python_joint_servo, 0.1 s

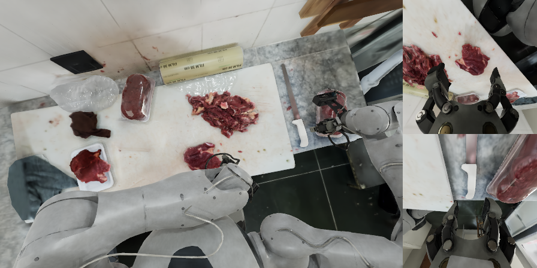R joints -57 26 52 -96 19 -8 76, 264 -577 107, 0 0 -100, 0 -100 0, 55. L joints 134 102 -167 -97 -12 -39 -56, 200 -138 133, 0 -3 -100, -62 79 -3, 97. Camera 311 -92 782, 7 -2 -100, -25 -97 0
right.servo_j([-1.003, 0.455, 0.913, -1.682, 0.337, -0.142, 1.324])
right.gripper.move(0.055)
left.servo_j([2.334, 1.785, -2.910, -1.689, -0.208, -0.687, -0.977])
left.gripper.move(0.097)

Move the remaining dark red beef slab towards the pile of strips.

finish()
